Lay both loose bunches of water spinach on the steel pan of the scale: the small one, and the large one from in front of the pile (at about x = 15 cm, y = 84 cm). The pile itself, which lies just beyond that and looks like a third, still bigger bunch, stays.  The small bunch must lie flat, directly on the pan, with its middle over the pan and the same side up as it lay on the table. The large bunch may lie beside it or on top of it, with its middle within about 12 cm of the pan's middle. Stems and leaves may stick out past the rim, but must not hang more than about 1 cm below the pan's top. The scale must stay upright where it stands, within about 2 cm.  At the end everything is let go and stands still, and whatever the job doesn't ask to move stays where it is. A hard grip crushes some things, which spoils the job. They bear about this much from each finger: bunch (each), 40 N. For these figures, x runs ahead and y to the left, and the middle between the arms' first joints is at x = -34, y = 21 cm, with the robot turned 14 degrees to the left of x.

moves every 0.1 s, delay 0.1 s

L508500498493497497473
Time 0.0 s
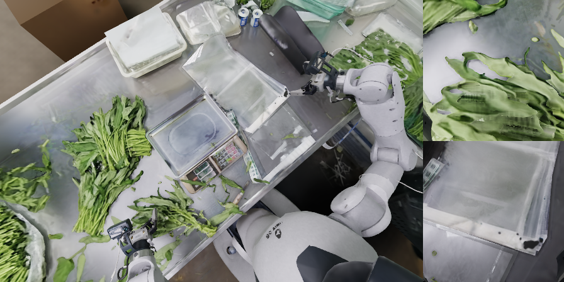C578 R579678351426558533545506589127e667681275 L428697220467558574590497543126e481703120

L515501495487495494473
L519497497485496494483e466463495
L519499496484495494500e462452492
L518501494483495495500
L519501495484495494500
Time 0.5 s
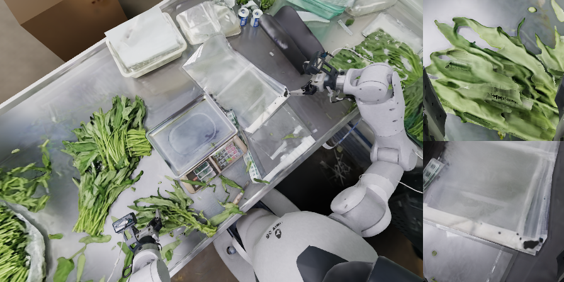C578 R579678351426558533545506589127e667681275 L437698218469579553585497553100e469687119

L517502493483495494500e470426499
L515503492483495494500e476431508
L514502492484494494500
L516502493484493493500
L517503491483491492500e490440524
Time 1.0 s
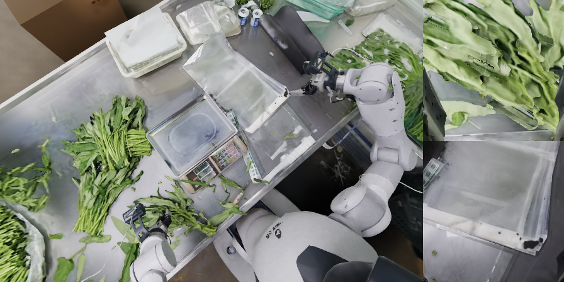C578 R579678351426558533545506589127e667681275 L446700216477593529580501560100e458658123

L518504489481488491500e493438527
L518504488482485490500e496443527
L518504487484481491500e499450526
L515504487490478495500e512430518
L512504491496481499500
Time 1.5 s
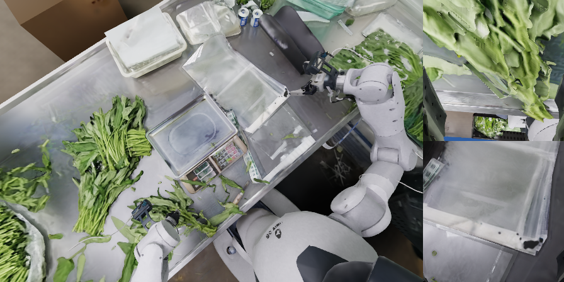C578 R579678351426558533545506589127e667681275 L457703214491599505566502575100e457636133

L511505488500479502500e537415511
L509506485501474504500e544419512
L508506483502473506500e540435509
L506506483502474507500e534452507
L505506484502479506500e524469504
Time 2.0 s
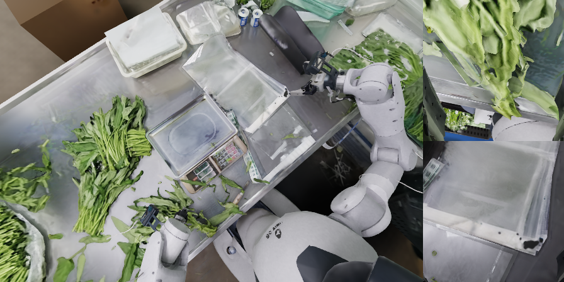C578 R579678351426558533545506589127e667681275 L466705212489599506543499590100e467612138

L502504488500488504500e517480504
L503503493500494503500
L504502498501495502500
L506503497501495501500e514484509
L505502498501495502500e520479513
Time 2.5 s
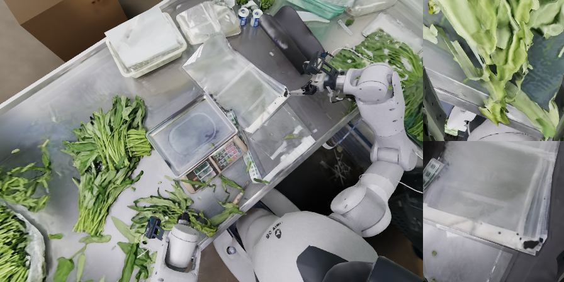C578 R579678351426558533545506589127e667681275 L469707209485599507527498596100e474603140

L502502496500496503500
L504503497500496502500
L504502498500496501500e519484513
L502501499e517486511
L498500497
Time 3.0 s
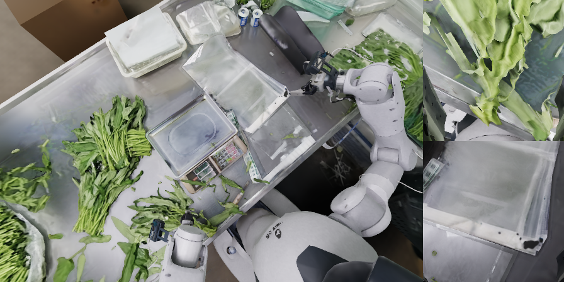C578 R579678351426558533545506589127e667681275 L470708208481598506521498598100e480597145

hold
hold
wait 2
L498510501
L496520501
L495530500e494504525
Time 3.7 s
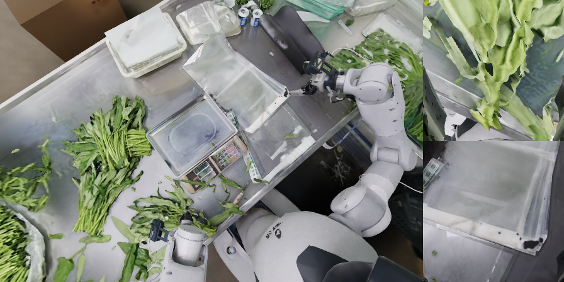C578 R579678351426558533545506589127e667681275 L469712208481598507521498598100e480597149

L494534500e492507529
L494530498
L496526498
L497519500
L498515499
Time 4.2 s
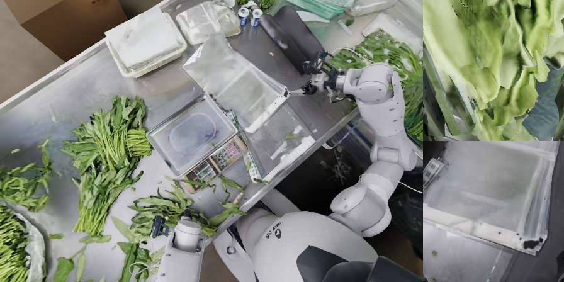C578 R579678351426558533545506589127e667681275 L467725209481598506520498598100e476600158

L498508500500500500460
L499503500500500500460
L499501500501500500460
L500500500500500500460
L500500499500500500460
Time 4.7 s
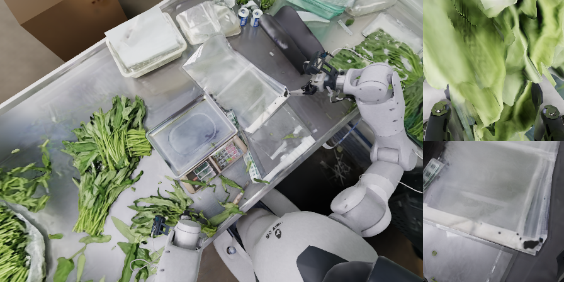C578 R579678351426558533545506589127e667681275 L466727209481598506520498598043e475602160

L500500501500500500460
L500500501500500500470
L500500501500500500474
L500500500500500500475
L500500500500500500475
L498489498
L495478496
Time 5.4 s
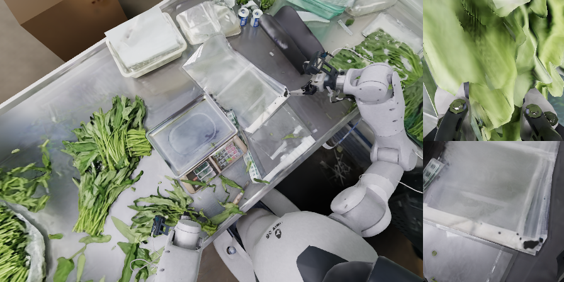C578 R579678351426558533545506589127e667681275 L467726208482598506520498598025e476601158

L491466495
L489461494
L492475498
L496491501
hold
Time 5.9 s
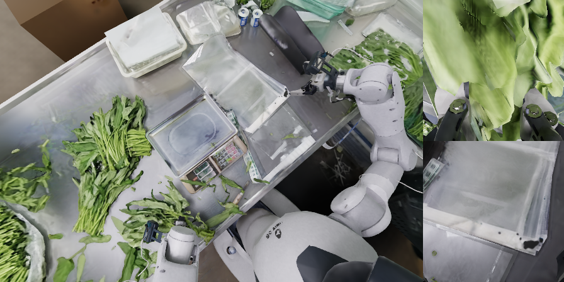C578 R579678351426558533545506589127e667681275 L464714206481598506521498598025e481596148

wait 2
L499487500
L499474500
L499458510501503501490
L501450518501505501490e535480495
L506455534502510502490e535479513
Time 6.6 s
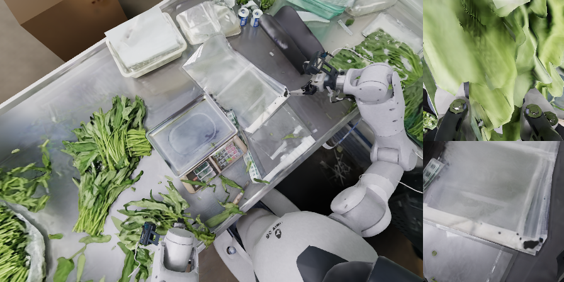C578 R579678351426558533545506589127e667681275 L465700209483598506524498597025e486593146

L509463543502515503490
L513479543501515501490
L513491539501512500490e511496530
L513497535500511500490e512497532
L507498522500507501490
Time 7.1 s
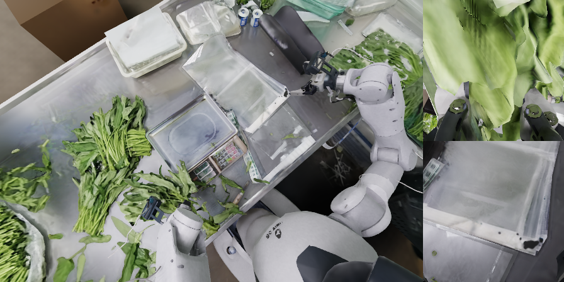C578 R579678351426558533545506589127e667681275 L471689228484598511545497589025e495588156

L508500523500507501490
L511501529500510500490
L514500536500512500490
L509500523500507500490
L509500523500507500490
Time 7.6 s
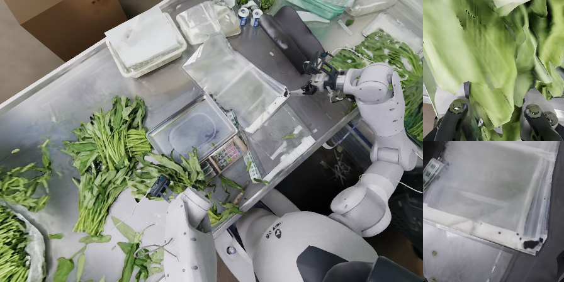C578 R579678351426558533545506589127e667681275 L475689241485598513558498582025e497589167

L511500530500509500490
L515500537501511500490
L509501523500507500490
L509501523500507500490
L511500530500510500490
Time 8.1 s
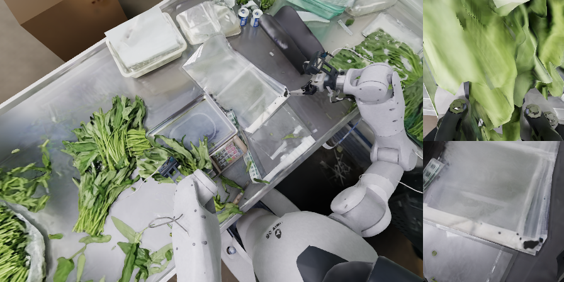C578 R579678351426558533545506589127e667681275 L480689254487598515568498573025e498592176

L515500536500512500490
L509501523501507500490e497509515
L509501523501507500490e496510515
L512500530500509500490
L516500536500511500490
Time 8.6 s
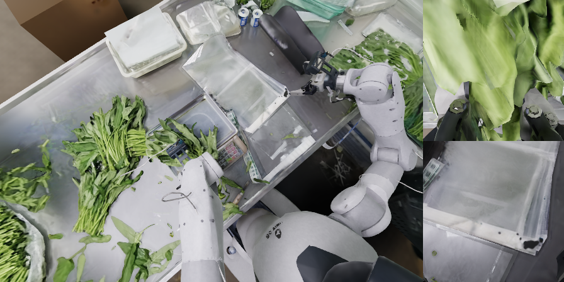C578 R579678351426558533545506589127e667681275 L485689268489598517580498560025e498597186

L510501523501507500490
L509501524501507500490
L511500530500510500490
L515500536500511500490
L509500523501507500490e498516516
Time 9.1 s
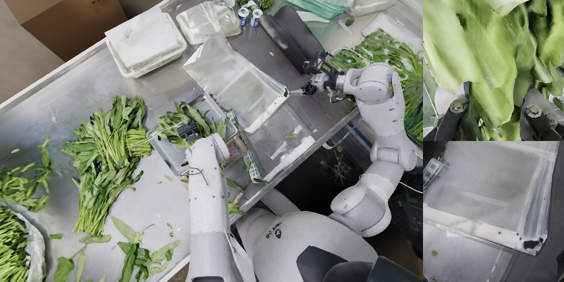C578 R579678351426558533545506589127e667681275 L491689282492598518589498546025e501604196

L509501524501507500490e496518516
L513502530500509498490
L516503534500510499490
L514507533501509500490
L513510534501508500490
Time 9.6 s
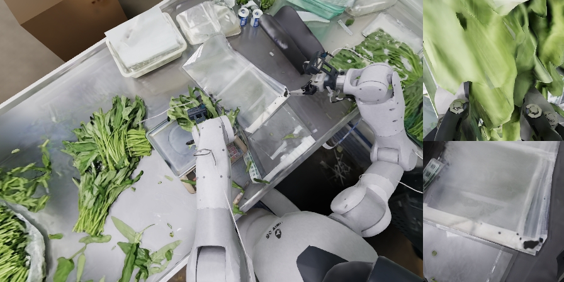C578 R579678351426558533545506589127e667681275 L497690296495598520595498532025e503615207

L508508522500504500490e503529518
L505512515e499524512
L507517513
L506520508
L503516503
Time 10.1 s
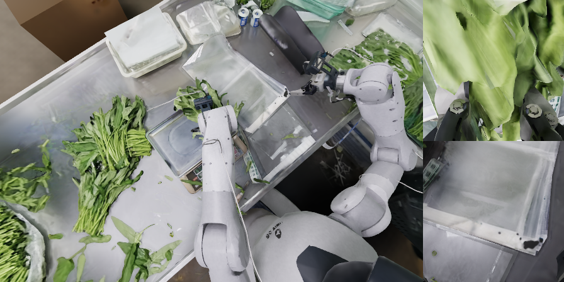C578 R579678351426558533545506589127e667681275 L500697304496598519596498529025e505627214

L499508501500501500540
L500504500500501500540
L500500500500500500540
L500498499500500500540e494501498
L501482496500500500535e492492495
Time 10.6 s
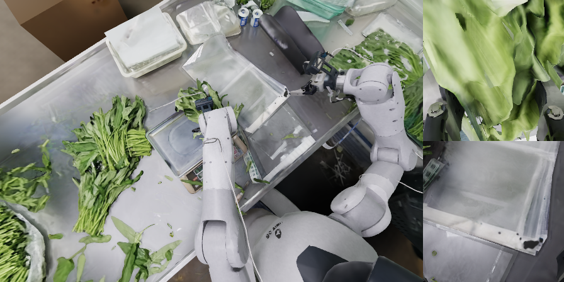C578 R579678351426558533545506589127e667681275 L498698305494598520596500528077e505627214

L506469494500500498522
L505454493501501499508
L503448491
L501466495
L501488500
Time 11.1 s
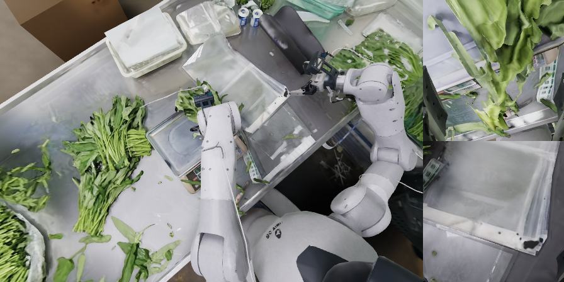C578 R579678351426558533545506589127e667681275 L500679301496598520596498528098e504621211

hold
L502502500
L502502500
L502502500
hold
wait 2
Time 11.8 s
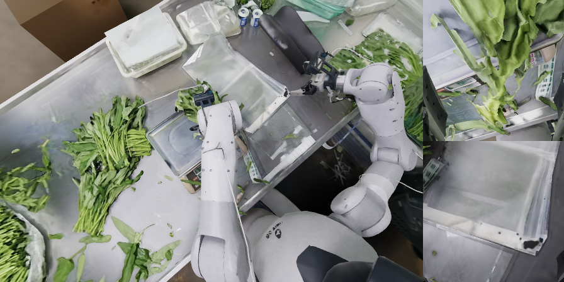C578 R579678351426558533545506589127e667681275 L500679301496598520596498528098e503619209

L490500491500501501526
L480499483500502501526
L472497477500502502517
L471498476500502503500
L471499474499503504500
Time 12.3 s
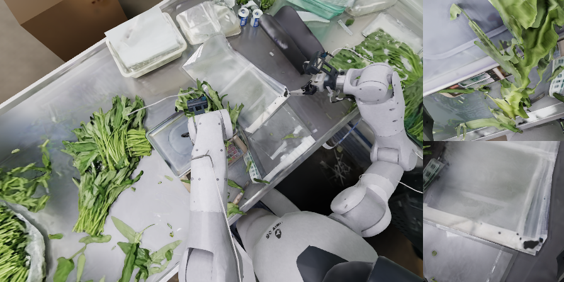C578 R579678351426558533545506589127e667681275 L491679293495598521597500525124e497614203

L482499484499502503500
L481499485500502502500
L475500481500503502500
L467500476500502503500
L481500485
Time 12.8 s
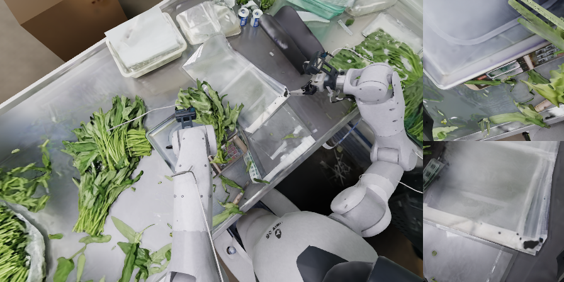C578 R579678351426558533545506589127e667681275 L480680284492598521598504519124e490608194

L481501485500502502500e486498486
L475501482500503503500e482498481
L470502478500502502500
L483501486
L480501486500502502500
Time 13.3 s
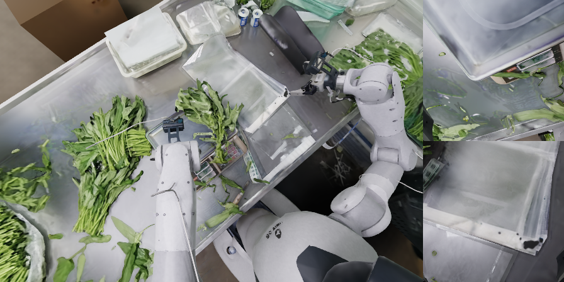C578 R579678351426558533545506589127e667681275 L469680276489597520598508516124e483607186

L474502483501503503500
L467504478500502503500
L480502486
L480503487500502502500e488503486
L474504483501503503500e484504481
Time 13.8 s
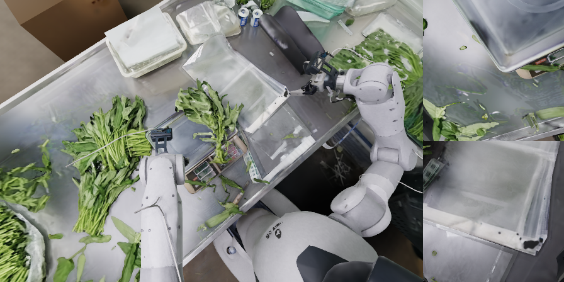C578 R579678351426558533545506589127e667681275 L458682268485597521599513510124e478606179

L469506479501502502500
L482504487
L480503488500502502500
L474505485500503503500
L466507480500502503500
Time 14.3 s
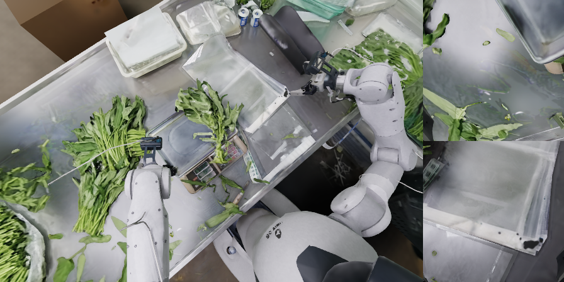C578 R579678351426558533545506589127e667681275 L445684261483596523599516506124e473608172

L480504487e489507487
L480504488501501501500e488509486
L476507487501503501500
L468510482501502502500
L479506488
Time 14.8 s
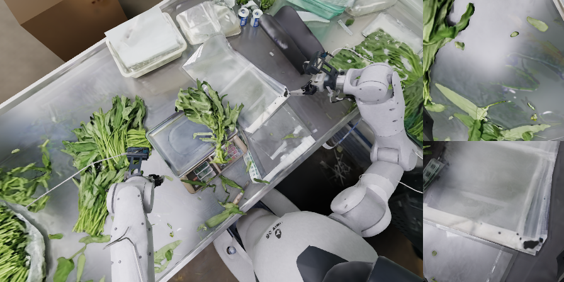C578 R579678351426558533545506589127e667681275 L433687254480595525598520501124e468611165

L480506487500501501500
L474507486500503503500
L466510481500502503500
L479507488e490511489
L479506488501501501500e490513488
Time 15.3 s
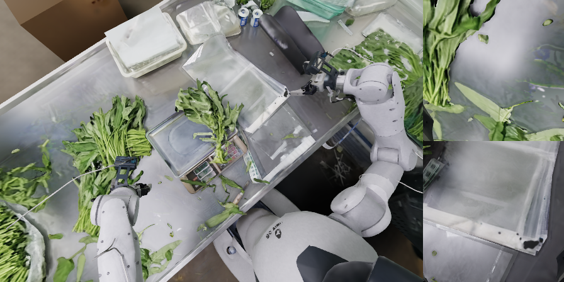C578 R579678351426558533545506589127e667681275 L421691247478594526597524498124e464614160

L474507487502503502500
L467509482501502502500
L479506488
L479506488500501502500
L473507486501503503500
